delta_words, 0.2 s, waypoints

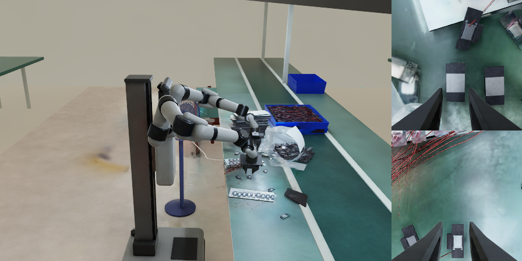R 262 807 1626, 0 91 42, 100 2 -2, 29. L 326 820 1898, -4 93 -36, -99 0 10, 29. Base. Camera 834, 0 34 94, 100 0 0

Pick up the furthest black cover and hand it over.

R right 1 up 4 away 1 tipaway 0 open 1 L up 1 tipnear 1 open 1 B500500500
